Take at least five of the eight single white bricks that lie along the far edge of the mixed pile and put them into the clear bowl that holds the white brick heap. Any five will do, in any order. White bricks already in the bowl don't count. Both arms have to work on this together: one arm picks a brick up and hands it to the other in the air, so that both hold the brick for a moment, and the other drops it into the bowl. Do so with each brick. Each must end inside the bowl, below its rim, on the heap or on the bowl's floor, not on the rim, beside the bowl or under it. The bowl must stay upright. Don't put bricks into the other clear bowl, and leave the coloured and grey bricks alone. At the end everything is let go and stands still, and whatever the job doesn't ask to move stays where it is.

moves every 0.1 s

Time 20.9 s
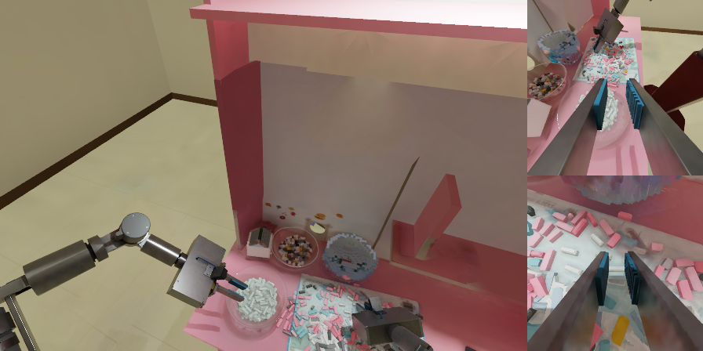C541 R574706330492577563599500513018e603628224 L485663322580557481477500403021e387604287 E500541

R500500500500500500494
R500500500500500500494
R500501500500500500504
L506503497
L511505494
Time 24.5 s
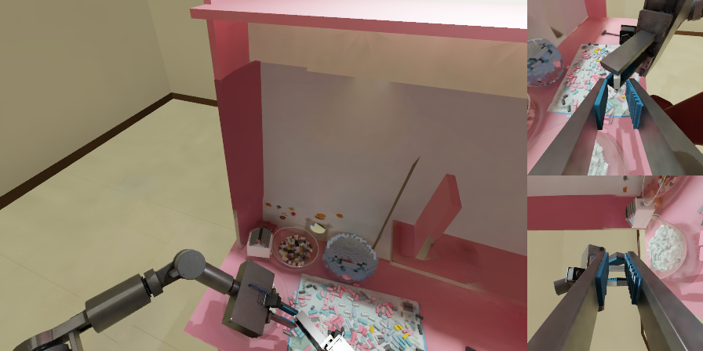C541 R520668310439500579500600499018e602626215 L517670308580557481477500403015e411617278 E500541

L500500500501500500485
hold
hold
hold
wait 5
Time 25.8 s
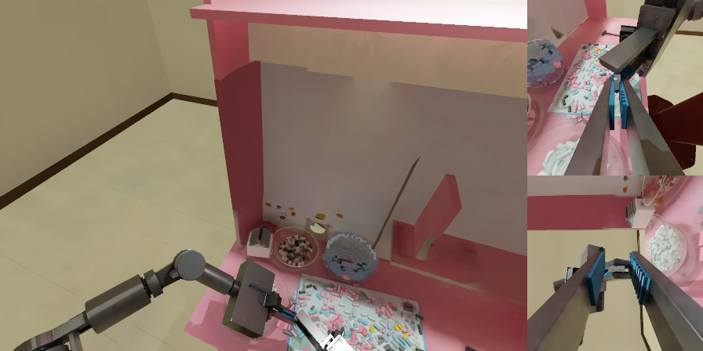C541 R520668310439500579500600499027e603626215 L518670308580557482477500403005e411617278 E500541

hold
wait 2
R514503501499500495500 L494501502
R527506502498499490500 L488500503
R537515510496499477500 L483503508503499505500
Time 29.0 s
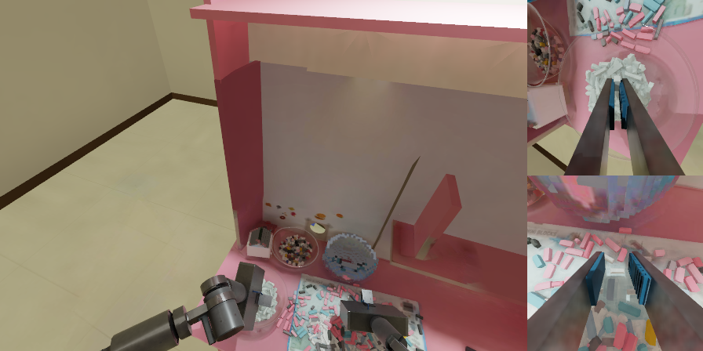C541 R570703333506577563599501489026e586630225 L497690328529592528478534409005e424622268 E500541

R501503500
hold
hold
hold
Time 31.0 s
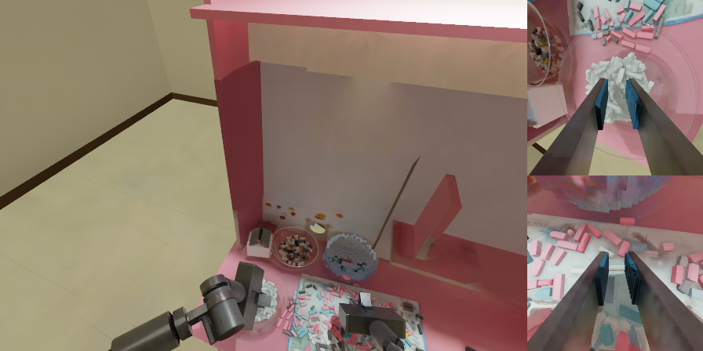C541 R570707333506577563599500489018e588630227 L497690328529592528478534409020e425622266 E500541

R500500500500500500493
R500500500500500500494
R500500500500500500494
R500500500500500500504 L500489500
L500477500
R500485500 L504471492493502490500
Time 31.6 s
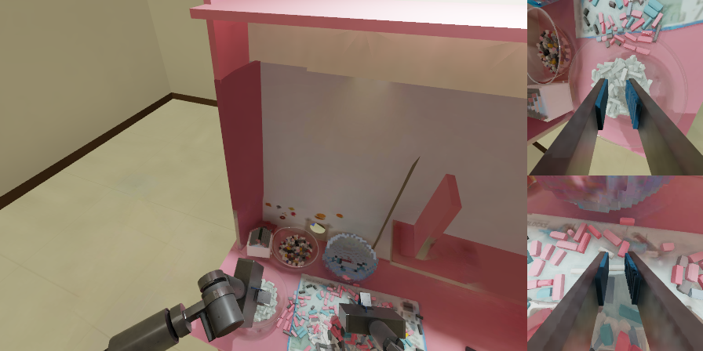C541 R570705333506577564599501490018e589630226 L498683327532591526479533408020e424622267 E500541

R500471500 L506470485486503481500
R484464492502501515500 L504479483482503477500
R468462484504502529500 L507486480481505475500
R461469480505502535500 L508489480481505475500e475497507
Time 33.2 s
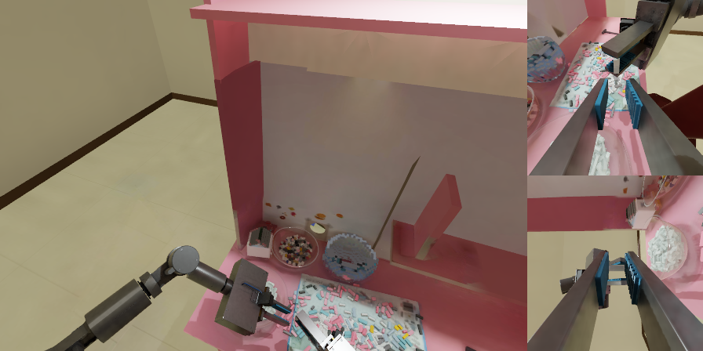C541 R520668310439500579499600499018e598626211 L513671310581556481477501403020e415620272 E500541

hold
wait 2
L504499499
L507497499
L509498498
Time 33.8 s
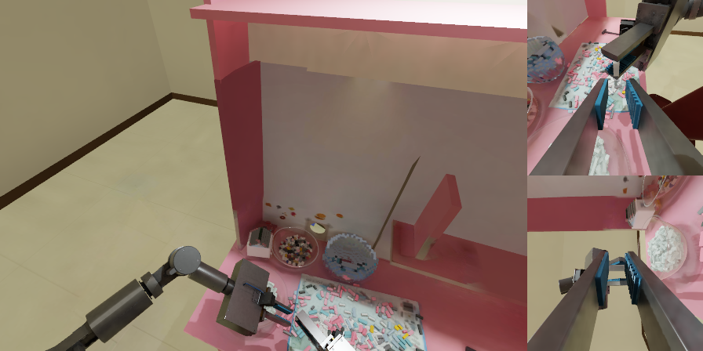C541 R520668310439500579499600499017e598626211 L515671309581556481477500403020e416620272 E500541

L510499498
L508499498
L506499499e497497505
L503500500e495497505
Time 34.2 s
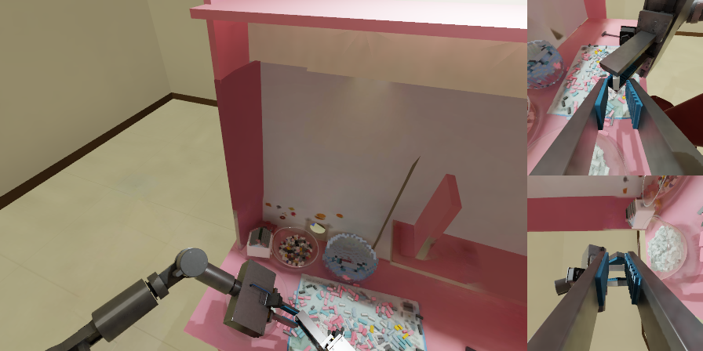C541 R520668310439500579499600499017e598626211 L518670309581556481477500403020e417620273 E500541

hold
hold
hold
hold
L500500499500500500485
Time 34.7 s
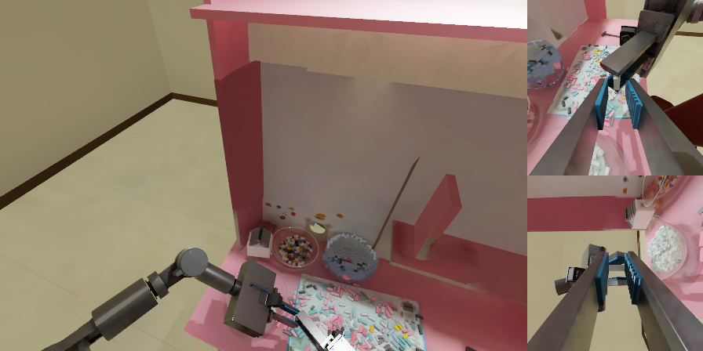C541 R520668310439500579499600499017e598626211 L518671309581556481477500403020e417619274 E500541

L500500500500500500485
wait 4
L500500500500500500506
hold
hold
hold
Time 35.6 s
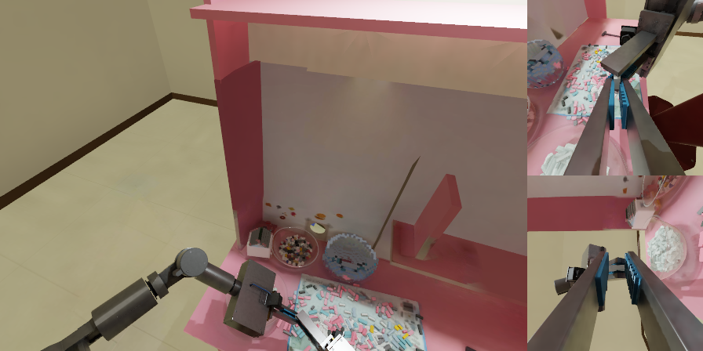C541 R520668310439500579499600499017e598626211 L518671309581556481477500403005e417619274 E500541

R500500500500500500514
R500500500500500500510
hold
hold
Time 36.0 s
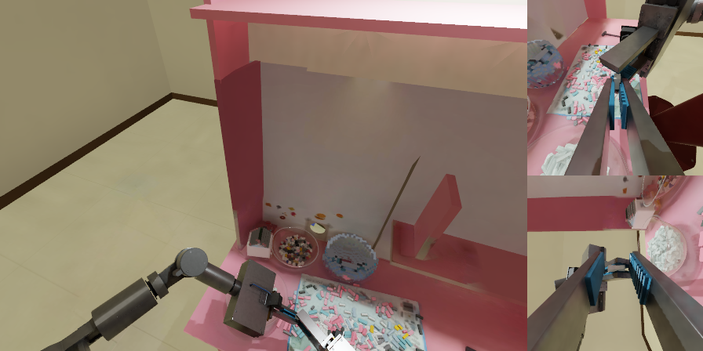C541 R520668310439500579499600499028e598626211 L518671309581556481477500403005e417619274 E500541

hold
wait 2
R512502499500499496500 L494500501
R525504499500499493500 L489500502
R535512505499497480500 L484503507503499504500
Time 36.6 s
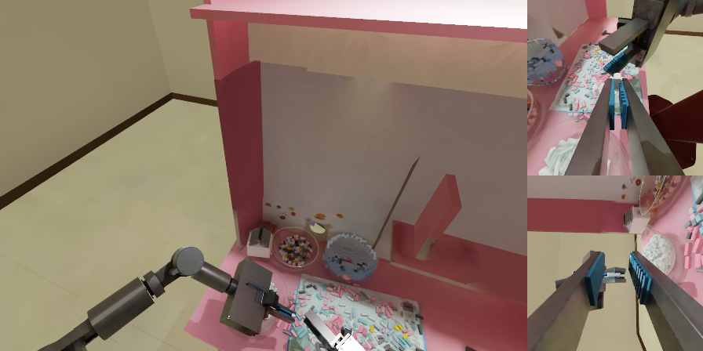C541 R527669311438506578509600499028e603625209 L515671310580557482478501403005e415619274 E500541

R538518510497496469500 L481505512506498507500
R540520512497496466500 L484507515508498510500
R537520512497495467500 L487508517508498512500e494495508
R537520513497495467500 L489508517509498512500e497495508
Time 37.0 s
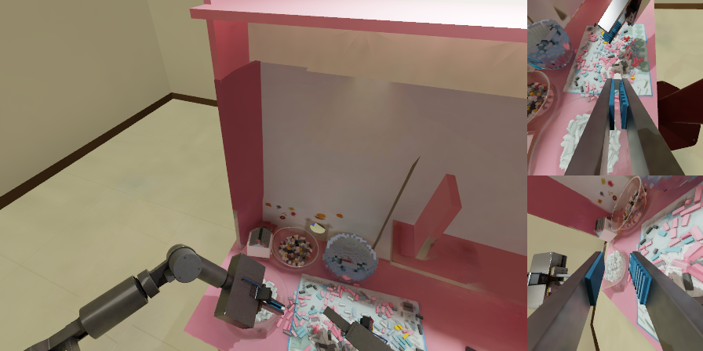C541 R543678316444539573555583497027e611622206 L509674316571570491480508402005e412619275 E500541

R537520513497496467500 L491507517510498512500
R538519514497496467500 L491508516509498512500
R537518514498495467500 L491508517509498512500
R538517514498495466500 L492507516509498512500
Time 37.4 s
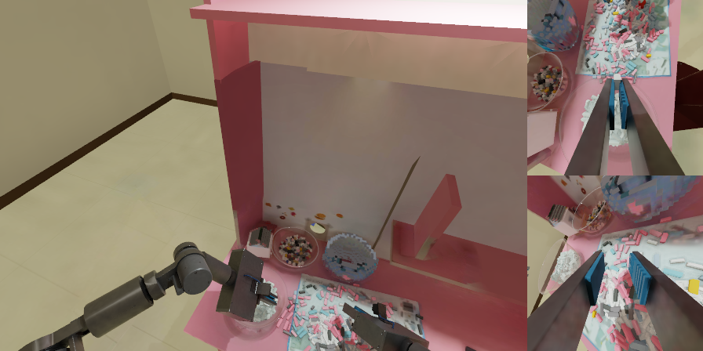C541 R558686321463563568586552499027e611623210 L505677323559581502482516403005e413618277 E500541

R538517514497496466500 L492507516510498512500
R531515513498496472500 L491508517510498512500e517501497
R526514511499497477500 L491508517509498512500e519501495
R519514507499498483500e487505510 L492509516508498512500
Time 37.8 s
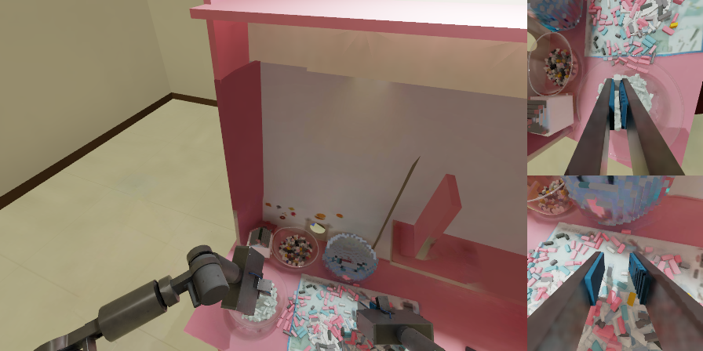C541 R573694326491576564600508504027e608626219 L501681331542589518481528406005e419617277 E500541

R512513505499498488500e488504507 L492510516509498512500
R506511503499499494500 L493514513508498510500
R502509502 L495519510506499508500
R500508500 L498517505503500504500e513503491
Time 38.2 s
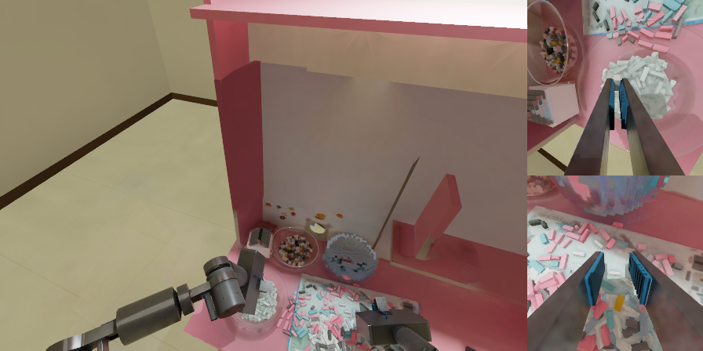C541 R575699326497578563600500505027e605627221 L498688336529592527478534409005e424617276 E500541

R500506500 L500514501e510505490
R500503500 L501508499
hold
hold
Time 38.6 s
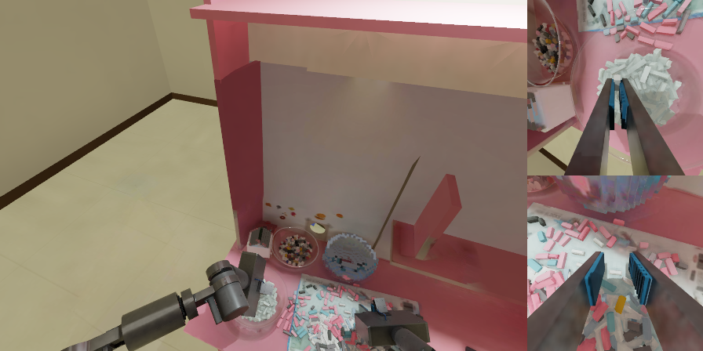C541 R575700326497578563600500505027e605627221 L498691336528592528478534409005e426618274 E500541

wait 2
R500501500
R499503501
R499506501
R500508500
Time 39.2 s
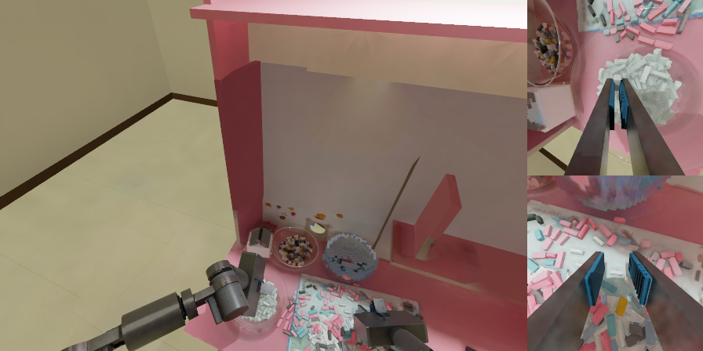C541 R575701327497578563600500505027e604628221 L498690336528592528478534409005e426618274 E500541

R500507500
R500505500
R500502500
hold
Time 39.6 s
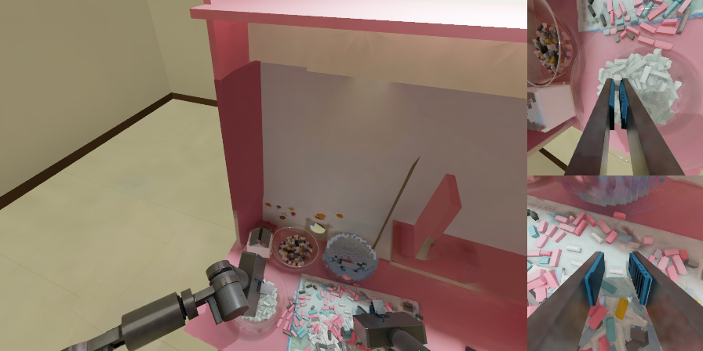C541 R575703326497578563600500505027e604628221 L498690336528592528478534409005e426618274 E500541

hold
hold
R500502500 L500500500500500500516
R500503500 L500500500500500500516
R500504500 L499500501500500500506
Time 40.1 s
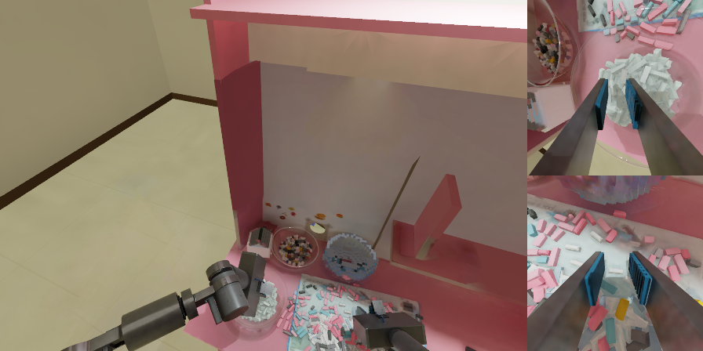C541 R575704326497578563600500505027e603628221 L498690336528592528478534409020e426618274 E500541

R500504500
R499504501
R500503501
R500502500
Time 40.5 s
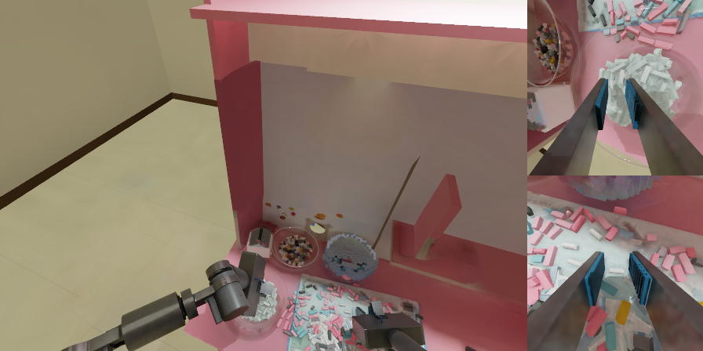C541 R575706327497578563600500505027e603628222 L498690336528592528478534409020e426618274 E500541

R500503500
R500504500
R500502500
Le503502496
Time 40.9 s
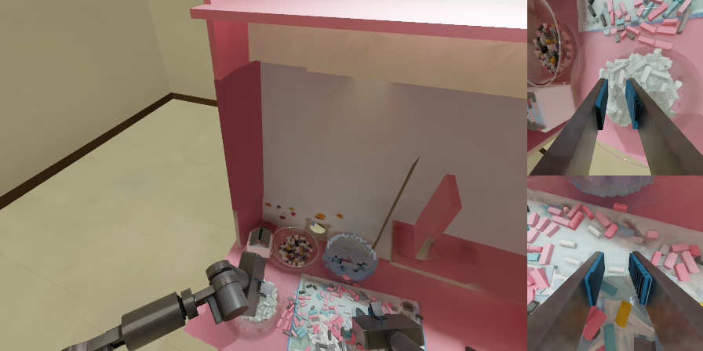C541 R575707326497578563600500505027e603628222 L498690336528592528478534409020e426618274 E500541

Le503502496
hold
hold
hold
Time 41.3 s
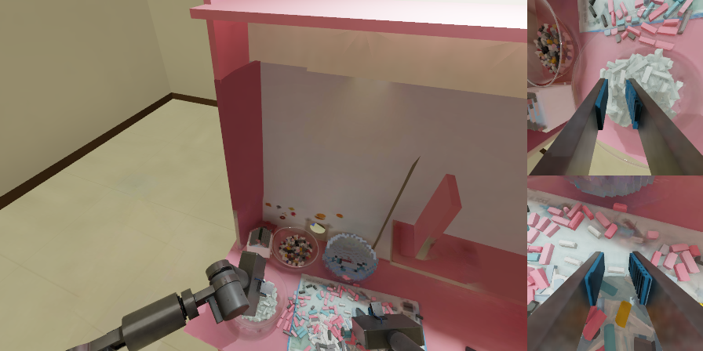C541 R575707326497578563600500505027e603628222 L498690336529592528478535409020e427618273 E500541

R500500500500500500483
R500500500500500500483
R500500500500500500493
R500500500500500500493
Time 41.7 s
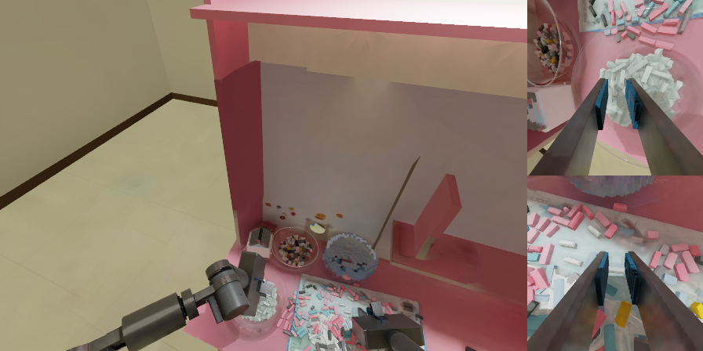C541 R575707327497578563600500505018e603628222 L498690336529592528478534409020e427618273 E500541

R500500500500500500493
L500488500
L501476499
R499486500 L502471488493501490500
R500471500 L503470477486503481500
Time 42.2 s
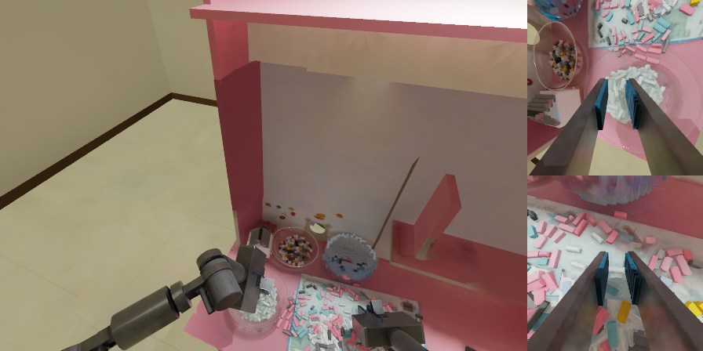C541 R574702327496577564600501505018e603628221 L500680332539590521480530407020e423619273 E500541

R482463494502502515490 L502479472482504477500
R466461488502504529490 L504486469481505475500
R458469485502505535504 L505489469481504475500e471503498
R455476485503505537500 L507489469481504475500e477501499
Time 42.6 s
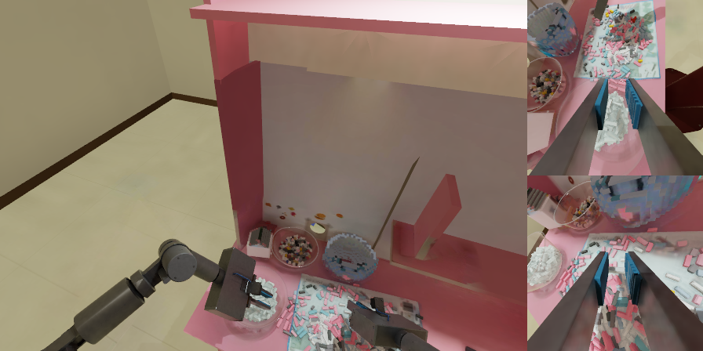C541 R559687323469567567591542500018e608625213 L502674319569572493479511403020e412621272 E500541

R454479484503505538490 L511492473484503480500
R454478485503506539490 L517493478488502484500
R455478485503506538504 L519495485493501491500
R455478485503505538500 L518498493497500498500
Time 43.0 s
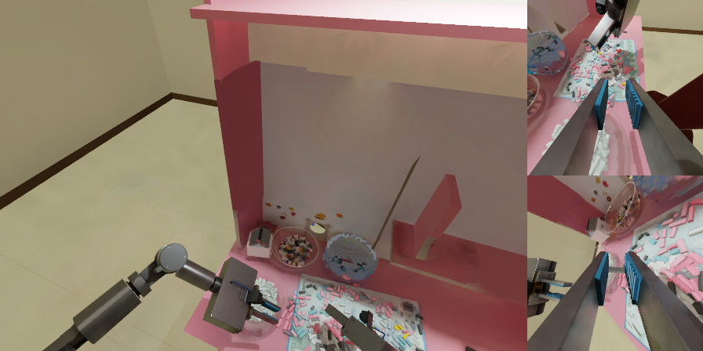C541 R540678317444538574554584497018e607623207 L507672311580557482478500403020e412621271 E500541

R454478485503505539490 L514499496
R455478485503505538490 L510500497
R464480489502504531504 L507500498
R472484492502503523500 L505500498
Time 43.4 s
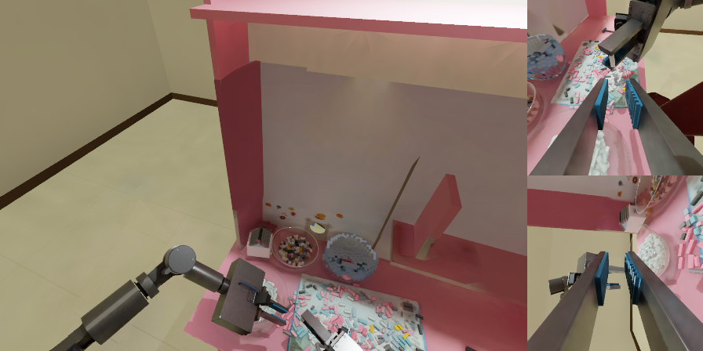C541 R523670311438506579507600498018e602625210 L512671310580557481477500403020e415621271 E500541

R486492496502502512490 L503500499e496498503
R496497499501501503490 Le495498504
R499499500500500500504
hold
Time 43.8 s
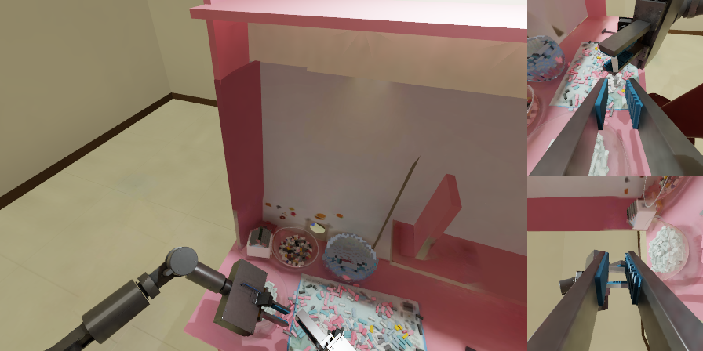C541 R520667311439500579499600500018e598626212 L513671309580557481477500403020e414621272 E500541

R500500500500500500490
hold
R500500500500500500504 L503499500
L507497500
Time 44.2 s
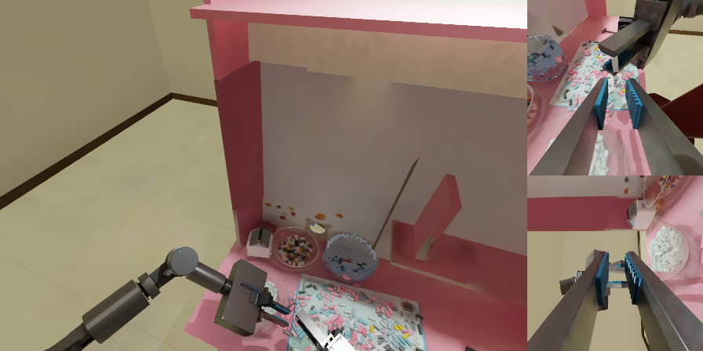C541 R520667311439500579499600500018e598626212 L513671309580557481477500403020e414620272 E500541

R500500500500500500490 L509497499
L511498498
R500500500500500500504 L508500498
L506500499e497497505
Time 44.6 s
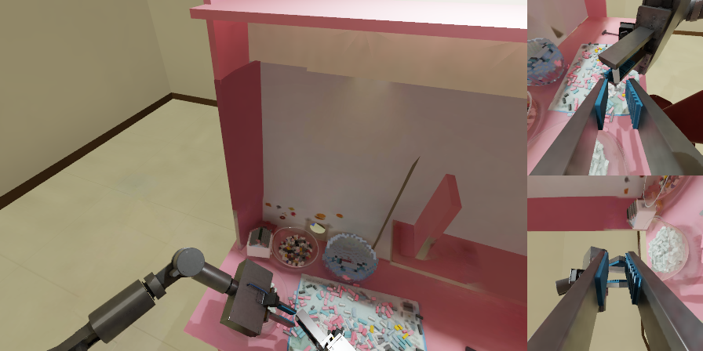C541 R520667311439500579499600500018e598626212 L517670309580557481477500403020e416620273 E500541

R500500500500500500490 L502500500e495498505
hold
R500500500500500500504
hold
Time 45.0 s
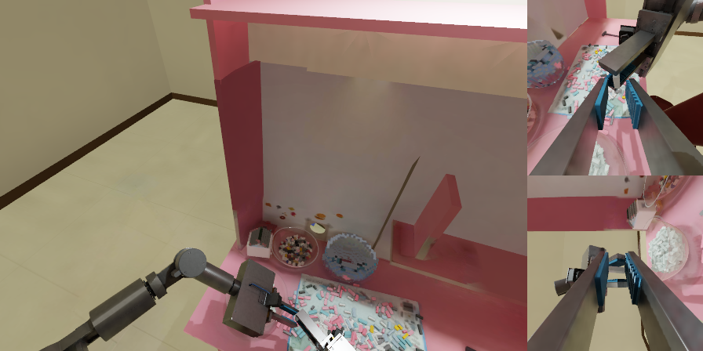C541 R520667311439500579499600500018e598626212 L518670309581556481477500403020e416619274 E500541

R500500500500500500490
L500500500500500500485
R500500500500500500504 L500500500500500500485
hold
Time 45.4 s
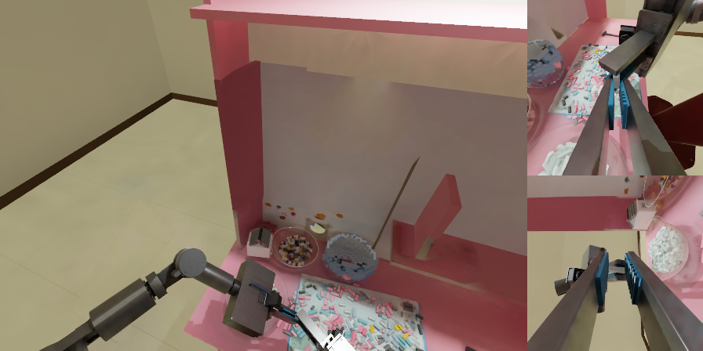C541 R520667311439500579499600500018e598626212 L518670309581556481477500403006e416619274 E500541

R500500500500500500490
hold
R500500500500500500504
L500500500500500500506
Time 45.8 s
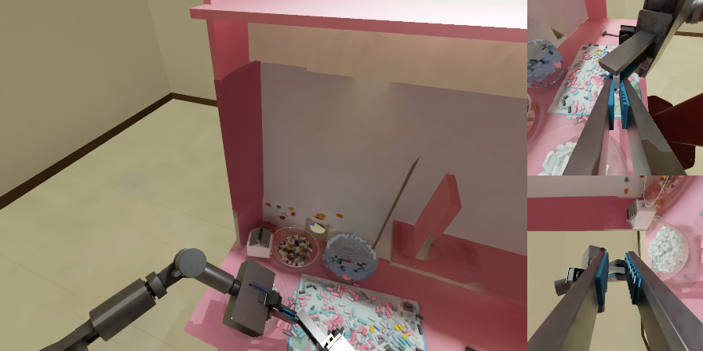C541 R520667311439500579499600500018e598626212 L518670309581556481478500403006e416619274 E500541

R500500500500500500490
hold
R500500500500500500504
R500500500500500500514
